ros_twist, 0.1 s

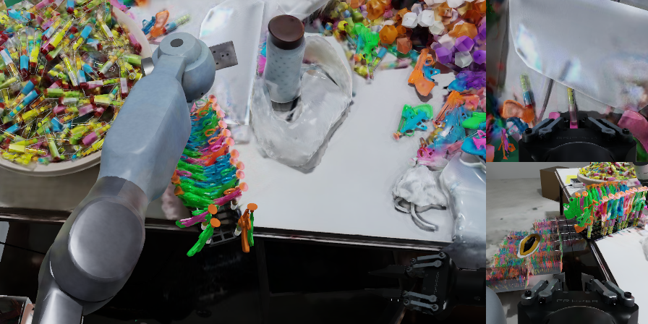R 438 -145 96, 15 84 -53, 98 -17 0, 25. L 851 218 13, 55 19 -82, -75 -31 -58, 11. Camera 112 24 1093, 46 4 -89, 9 -100 0

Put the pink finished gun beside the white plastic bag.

right_twist: {linear: {x: 0.000, y: 0.000, z: 0.000}, angular: {x: 0.00, y: 0.00, z: 0.00}}
right_gripper: {position: 0.025}
left_twist: {linear: {x: -0.008, y: -0.005, z: -0.019}, angular: {x: 0.00, y: 0.00, z: 0.00}}
left_gripper: {position: 0.000}
